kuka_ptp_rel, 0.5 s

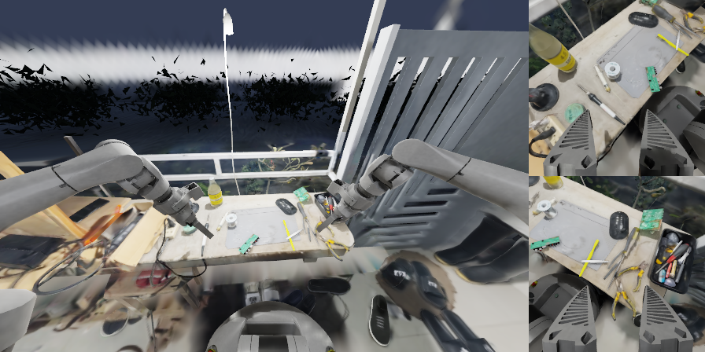R joints 4 -72 -52 -115 100 -79 -19, 485 -255 135, 25 18 -95, 57 -82 0, 119. L joints 13 79 33 -122 -72 79 -13, 457 296 136, 24 -20 -95, -65 -76 0, 119. Base. Camera 45 27 666, 84 1 -54, 1 -100 0

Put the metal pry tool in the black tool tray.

R: GRIP(119.2)
SET_base({forward 18.0, left -11.9, turn_left 0.45})
